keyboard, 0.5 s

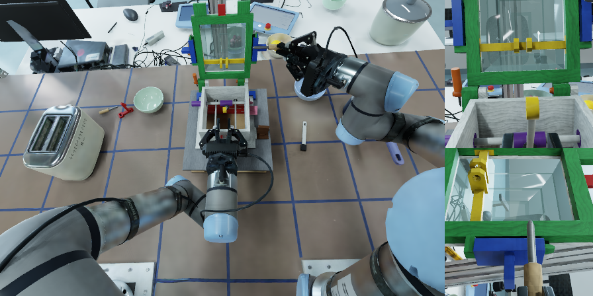R 145 430 501, -69 18 70, 1 -97 25, 13. L -26 535 324, 2 14 99, 100 0 -2, 26. Camera 795, -5 91 41, 100 6 0

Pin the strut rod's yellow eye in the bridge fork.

R> a14 f16 w1 x13 L> x1
